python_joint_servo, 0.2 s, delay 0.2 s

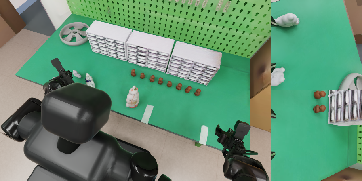R joints 131 -72 -92 -108 -90 1 1, 395 -562 194, 76 2 -64, 3 -100 0, 53. L joints 9 15 25 -118 63 48 74, 388 512 122, 36 65 -67, 87 -49 -1, 58. Camera -16 -218 1040, 46 20 -87, 39 -92 0
right.servo_j([2.292, -1.264, -1.614, -1.878, -1.565, 0.012, 0.025])
right.gripper.move(0.053)
left.servo_j([0.152, 0.264, 0.433, -2.055, 1.105, 0.838, 1.287])
left.gripper.move(0.058)

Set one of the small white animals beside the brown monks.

right.gripper.move(0.054)
left.servo_j([0.227, 0.283, 0.425, -1.872, 0.968, 0.523, 1.172])
